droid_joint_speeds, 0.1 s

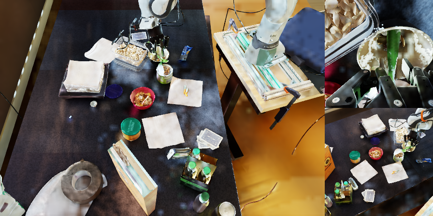R joints -46 33 23 -117 10 132 -130, 514 -149 65, -6 41 -91, -99 -13 0, 36. Camera 811 755 1016, -18 -51 -84, -95 32 1

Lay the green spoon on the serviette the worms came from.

[0.01, 0.02, -0.01, 0.02, -0.02, -0.04, 0.03, 0.59]
